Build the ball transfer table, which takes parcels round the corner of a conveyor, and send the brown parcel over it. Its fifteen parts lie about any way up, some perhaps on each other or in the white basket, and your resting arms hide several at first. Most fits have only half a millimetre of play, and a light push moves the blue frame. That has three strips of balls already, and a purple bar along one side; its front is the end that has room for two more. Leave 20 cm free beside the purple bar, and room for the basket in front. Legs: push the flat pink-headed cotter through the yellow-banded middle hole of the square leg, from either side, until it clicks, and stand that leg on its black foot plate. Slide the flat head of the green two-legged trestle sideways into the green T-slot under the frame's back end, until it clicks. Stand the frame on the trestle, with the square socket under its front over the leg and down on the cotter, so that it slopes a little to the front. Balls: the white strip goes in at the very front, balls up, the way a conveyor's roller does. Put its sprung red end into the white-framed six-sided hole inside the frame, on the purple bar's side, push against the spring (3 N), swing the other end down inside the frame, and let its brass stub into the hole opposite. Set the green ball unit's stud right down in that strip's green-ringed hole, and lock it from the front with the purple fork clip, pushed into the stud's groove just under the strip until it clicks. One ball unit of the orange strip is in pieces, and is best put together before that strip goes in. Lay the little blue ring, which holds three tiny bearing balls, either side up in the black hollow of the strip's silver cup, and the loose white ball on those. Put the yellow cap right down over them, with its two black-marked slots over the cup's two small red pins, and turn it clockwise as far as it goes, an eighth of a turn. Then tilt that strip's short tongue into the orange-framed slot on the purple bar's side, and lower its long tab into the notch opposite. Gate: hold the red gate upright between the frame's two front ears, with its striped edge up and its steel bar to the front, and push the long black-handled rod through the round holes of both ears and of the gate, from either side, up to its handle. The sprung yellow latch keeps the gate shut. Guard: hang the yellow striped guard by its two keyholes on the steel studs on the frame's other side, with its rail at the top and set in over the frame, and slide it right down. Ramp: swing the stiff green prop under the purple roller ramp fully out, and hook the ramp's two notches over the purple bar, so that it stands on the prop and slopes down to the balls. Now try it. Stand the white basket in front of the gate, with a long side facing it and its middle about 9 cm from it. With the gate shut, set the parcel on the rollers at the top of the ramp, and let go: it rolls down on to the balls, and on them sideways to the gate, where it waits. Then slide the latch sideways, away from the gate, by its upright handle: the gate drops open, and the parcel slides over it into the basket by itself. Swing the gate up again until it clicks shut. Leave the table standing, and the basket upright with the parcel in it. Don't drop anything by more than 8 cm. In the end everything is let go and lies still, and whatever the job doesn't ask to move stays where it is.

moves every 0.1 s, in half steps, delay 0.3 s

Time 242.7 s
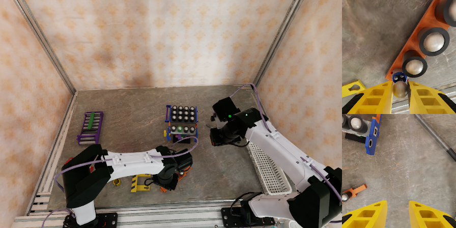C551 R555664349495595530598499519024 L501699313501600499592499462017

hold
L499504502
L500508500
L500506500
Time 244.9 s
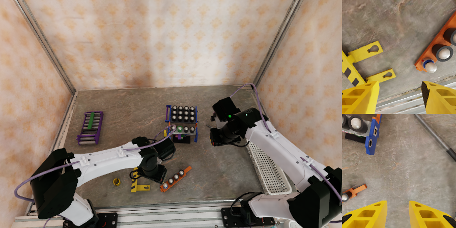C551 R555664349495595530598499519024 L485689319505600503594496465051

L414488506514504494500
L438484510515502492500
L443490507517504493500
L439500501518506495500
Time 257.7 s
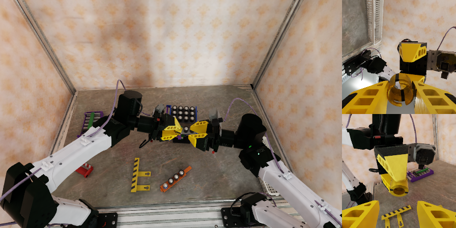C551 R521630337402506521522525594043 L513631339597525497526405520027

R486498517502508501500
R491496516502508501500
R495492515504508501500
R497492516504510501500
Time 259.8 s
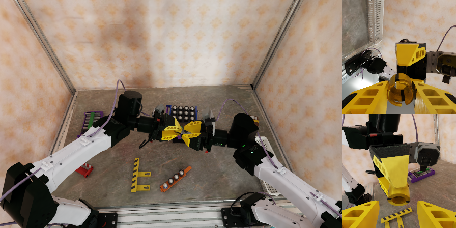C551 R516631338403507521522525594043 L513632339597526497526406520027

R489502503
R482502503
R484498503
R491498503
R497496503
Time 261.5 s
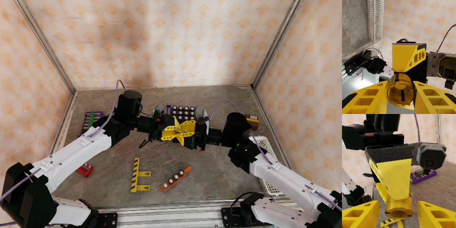C551 R511631339402507521522525594043 L513631339597526497526405520027

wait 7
R500500500500500500460
R500500500500500500460
R500500500500500500474
R501500498500500500474
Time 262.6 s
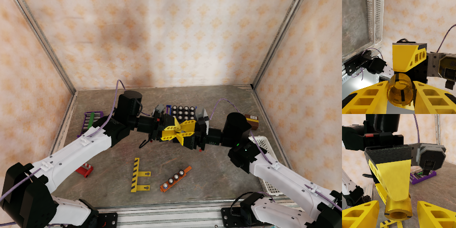C551 R511631339402507521522525594035 L513631339597526497526405520027

R501500498500500500474
hold
L500500500500500500514
L500498500501502498513
L491496501501500498511
L482494503
L470492501
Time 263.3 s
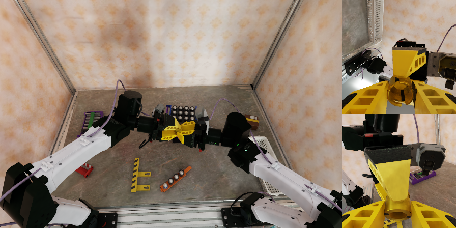C551 R511631339402507521522525594028 L513631339597526497526405520033

L465492499
L473496493
L476498488497508501500
L479498487497508501500
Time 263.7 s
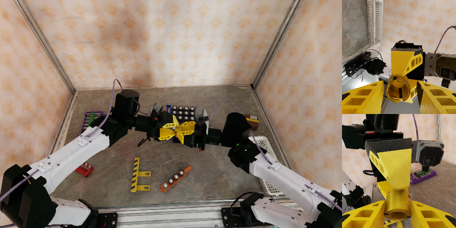C551 R511631339402507521522525594028 L510630341597525500525405519039

L478494489498506499500
L478492489499506497500
L481490488497508497500
L480492490496508499500
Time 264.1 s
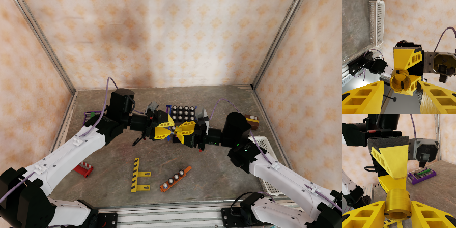C551 R511631339402507521522525594028 L506630341596527500526405519039

L485494489496508499500
L490494491496506499500
L495498488497506497500
L497496489497506497500
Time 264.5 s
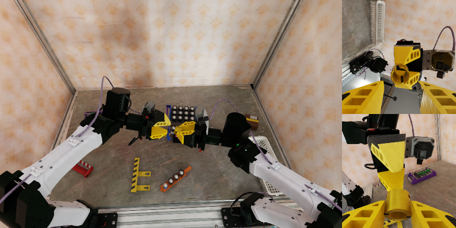C551 R511631339402507521522525594028 L504629341596526499526405518039

L497496491497506497500
L497498491497506497500
L498498493
L497500495
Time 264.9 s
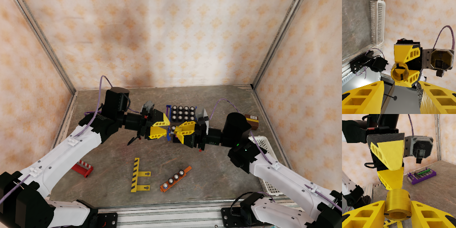C551 R511631339402507521522525594028 L503629340596526499526405518039

hold
hold
hold
hold
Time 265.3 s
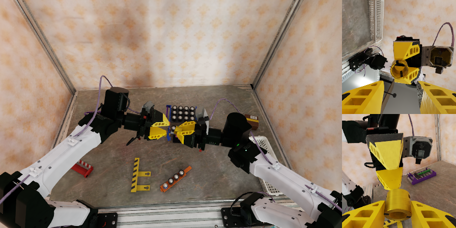C551 R511631339402507521522525594028 L503628339597525496525405519039

R497514495503494490490 L476518503495492509500
R494524492508488482490 L451536503492486518500
R493530489510486476490 L439542501491484522500
R490532486513482473490 L434552498489482528500
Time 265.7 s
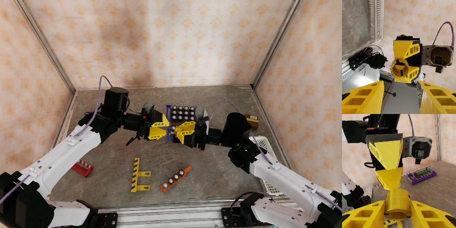C551 R511631339403507521522525594028 L502629339597525496526405520039

R487540481514476469490 L430562496486482531500
R488546479510476468490 L432562497486482531500
R488550477511474466490 L428564496485482533500
R490552474511474466490 L427564491485482535500
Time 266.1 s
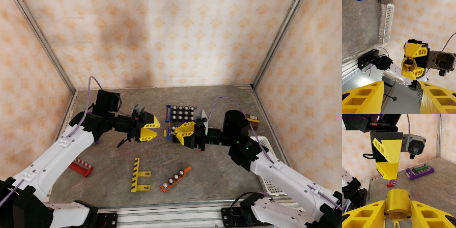C551 R511633338403516519521516596028 L492634340594534503532409527039

R491550476510474468490 L432560491485484533500
R491552474508474467490 L428562490485484535500
R493552477509474465490 L424564488485484535500
R493548477508476467490 L428560490485484535500
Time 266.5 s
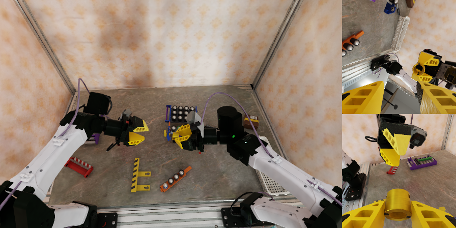C551 R509638336405528513515508598028 L482641340589545508540415535039

R496550480511478466490 L426564487483484534500
R498552480511478466490 L423568486480484536500
R497550482510480468490 L425566485481486534500
R498550480509478465490 L424572482478486535500
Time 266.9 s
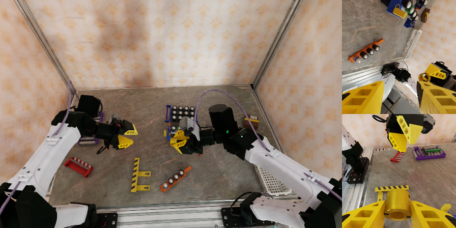C551 R508643334409541505505500600028 L472647341581557514547423543039

R498552480510478463490 L423578480474486536500
R500548481508480467490 L427578479473486533500
R500550481509480465490 L423584478471484533493
R502550480509478465490 L419588476468484534493
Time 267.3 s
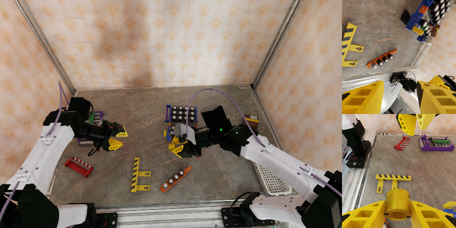C551 R507648331415553501496493600028 L460653342571568519552431550039

R499544483508478467490 L424584476469484532500
R502548482509478465490 L424584476469484532500
R502550480508480463490 L422584475468484534500
R504546480507480464490 L424580476469484532500
